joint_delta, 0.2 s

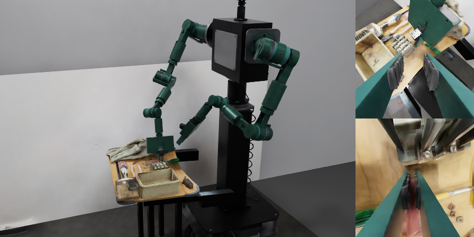R joints -62 90 50 -40 35 50 -48, 363 -63 22, 4 30 -95, 99 -13 0, 7. L joints 70 92 -24 -94 4 75 -41, 286 36 202, 40 -40 -82, -70 -71 1, 32. Camera 900 1677 966, -32 -88 -34, -94 34 0

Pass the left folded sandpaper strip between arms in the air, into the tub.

R496466476391497568566493 L500500500500500500500501
